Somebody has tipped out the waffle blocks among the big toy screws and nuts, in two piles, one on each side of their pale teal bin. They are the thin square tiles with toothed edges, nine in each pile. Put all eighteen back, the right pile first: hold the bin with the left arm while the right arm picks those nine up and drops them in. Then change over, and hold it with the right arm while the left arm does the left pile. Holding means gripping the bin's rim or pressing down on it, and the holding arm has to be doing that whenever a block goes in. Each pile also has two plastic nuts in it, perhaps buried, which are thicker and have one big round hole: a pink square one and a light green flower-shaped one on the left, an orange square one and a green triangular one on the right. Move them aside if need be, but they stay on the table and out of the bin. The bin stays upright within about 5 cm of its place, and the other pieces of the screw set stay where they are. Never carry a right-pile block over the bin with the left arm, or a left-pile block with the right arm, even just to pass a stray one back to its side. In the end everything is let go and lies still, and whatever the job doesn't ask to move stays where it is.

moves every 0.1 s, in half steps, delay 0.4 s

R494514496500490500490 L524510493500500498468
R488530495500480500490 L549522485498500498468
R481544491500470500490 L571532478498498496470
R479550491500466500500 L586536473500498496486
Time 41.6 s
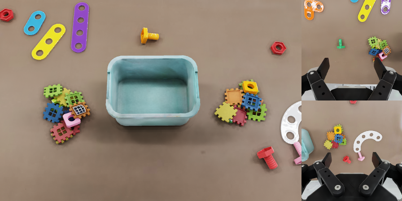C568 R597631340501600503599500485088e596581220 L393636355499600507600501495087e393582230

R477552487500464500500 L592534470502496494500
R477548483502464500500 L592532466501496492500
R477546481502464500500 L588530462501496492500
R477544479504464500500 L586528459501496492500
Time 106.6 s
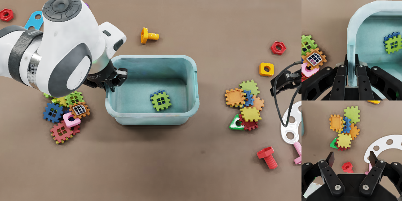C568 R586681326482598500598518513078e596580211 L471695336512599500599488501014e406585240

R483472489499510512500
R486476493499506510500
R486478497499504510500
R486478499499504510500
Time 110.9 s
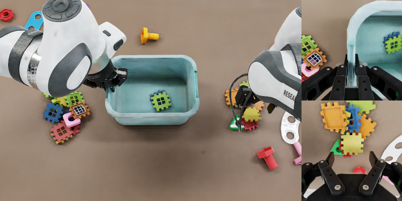C568 R574705321496597478600504501078e592584230 L471695336512599500599488501014e406585240

R500526494507500492500
R499526492507500492500
R499522492505500492500
R500518494505500492500
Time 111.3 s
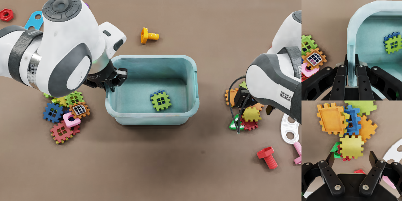C568 R574708321496597477600504500078e592584232 L471695336512599500599488501014e406585240

R498512496505500492500
R498510498505500492500
R498508498507500492500
R498508498507500492500
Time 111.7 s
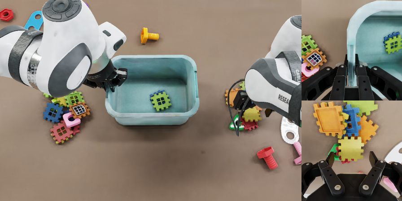C568 R574710320496597477600504500078e592585233 L471695336512599500599488501014e406585240

R498506496505500492500
R498502494504500494500
R502498494
R504496498
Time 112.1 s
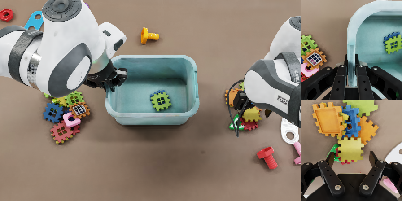C568 R574711320497598478600503501078e592585233 L471695336512599500599488501014e406585240

R506494498
R504492498
R504492498
R504494498
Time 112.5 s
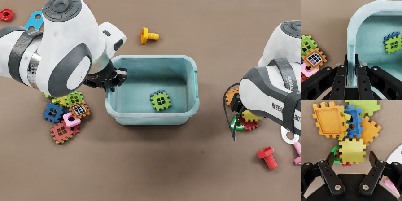C568 R573713320500598480600500501078e592585233 L471695336512599500599488501014e406585240

R504496496
R504498496
R504500498
hold
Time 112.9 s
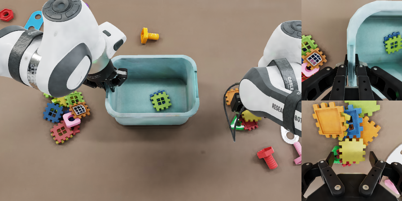C568 R574712320501598480600500501078e592584233 L471695336512599500599488501014e406585240

hold
hold
hold
hold
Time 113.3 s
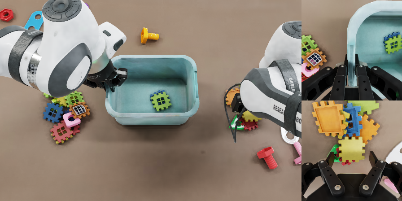C568 R574712319501598481600499501078e592584232 L471695336512599500599488501014e406585240

R500502502498500502480
R500502502498500502480
R500502500498500502460
R498502500498500502475
R498502500498500502479
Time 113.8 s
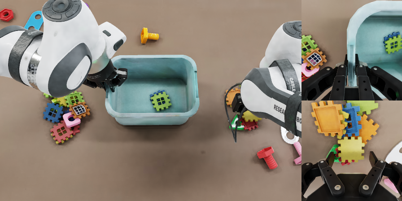C568 R574712320501598481600499500077e592584232 L471695336512599500599488501014e406585240

R496502500498500502486
R496492500498500502486
R496482500498500502486
R500446502500500504490
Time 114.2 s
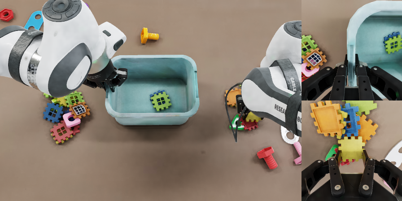C568 R574712320501598481600499500050e592584232 L471695336512599500599488501014e406585240

R502412504504500508490
R510382507511500517490
R514364505518502525490
R522360503522502529490
R524364498524502529490
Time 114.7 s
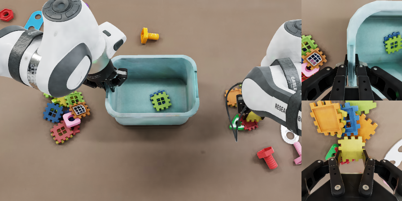C568 R575710320501598480600499500050e592584230 L471695336512599500599488501014e406585240

R524372495524502531490
R520380493522502531490
R511418489515500523490
R503454488509500513490
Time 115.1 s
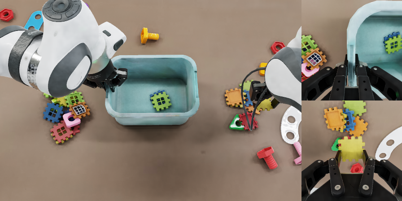C568 R578692323490599488600510499050e594581220 L471695336512599500599488501014e406585240

R493484488504498508490
R485500491
R486504493
R486500495
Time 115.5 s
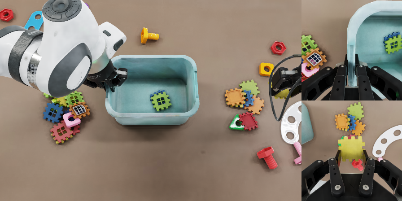C568 R582675323478598499598522499050e596579208 L471695336512599500599488501014e406585240

R490498497
R492496499
R496496498
R496496498
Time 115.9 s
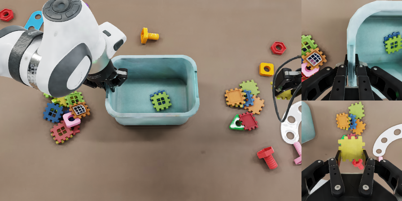C568 R582675322477597499597523500050e596579207 L471695336512599500599488501014e406585240

hold
hold
hold
hold
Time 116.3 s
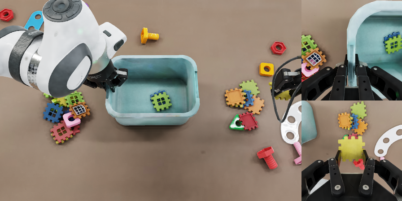C568 R581675322475597499597525500050e596579206 L471695336512599500599488501014e406585240

hold
hold
hold
hold
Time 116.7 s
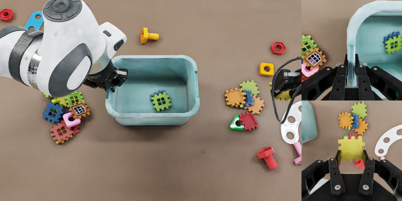C568 R581674322475597500597525501050e596579205 L471695335512599500599488501014e406585240

R472504506500500496490
R442504508500500494490
R426506509499500492490
R413508511497500490490
R413512513497500488490
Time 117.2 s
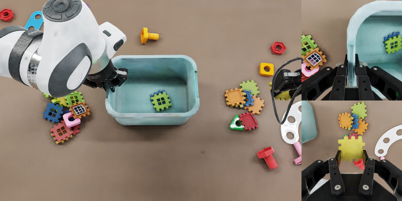C568 R581674322476597500597524501050e596579205 L471695336512599500599488501014e406585240

R425514517497502488490
R425514523497500486490
R426516529497500484490
R430514532497500484490
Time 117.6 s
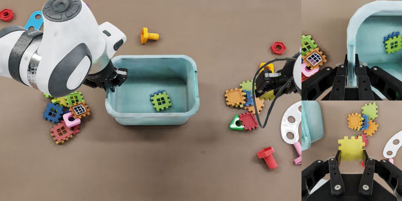C568 R569674322477597501597523503050e595579205 L471695336512599500599488501014e406585240

R424514537497500484490
R418514539497500484490
R424512539497500486490
R418512539497500486490
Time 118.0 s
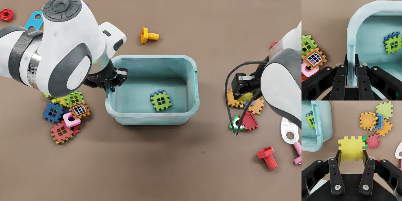C568 R556675321481598501598519504050e593580207 L471695336512599500599488501014e406585240

R416512539497500484490
R422512539499502484490
R418514539497500484490
R414514537497500486490
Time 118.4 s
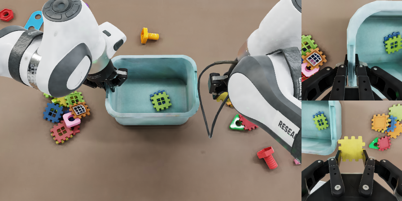C568 R543676322486599500599514505050e590580212 L471695336512599500599488501014e406585240

R422514537497500486490
R418516535495502484490
R418518535495502484490
R422518535495502484490
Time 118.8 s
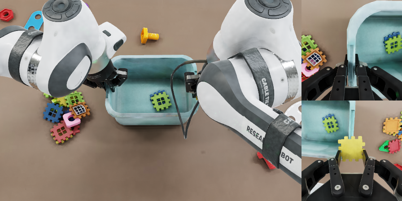C568 R530677324490600501599510506050e588581218 L471695336512599500599488501014e406585240

R430542534495502486490
R440562534495502488490
R454570533495502488490
R472584532497504490490
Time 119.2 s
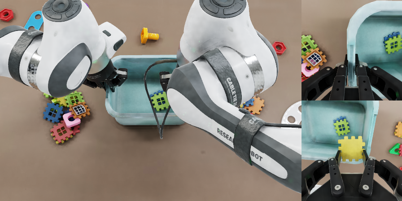C568 R517678325494600501600506508050e584583225 L471695336512599500599488501014e406585240

R484594533500504494490
R492592533502504494490
R500576528502504494490
R503560522502504494490
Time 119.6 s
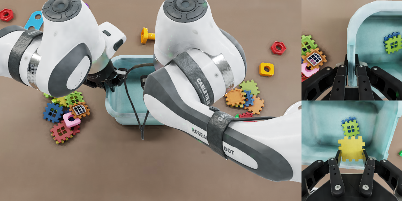C568 R508685325497600499600503509050e580586233 L471695336512599500599488501014e406585240

R505538518502504494521
R507524518504504494521
R507474518504502494521
R507430518504502494511
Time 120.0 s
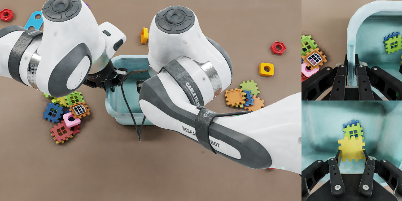C568 R506696327497600498600503508050e578589239 L471695336512599500599488501014e406585240

R529396518504502496500
R551376515502500498500
R579402513500500502508
R599436514498498506508
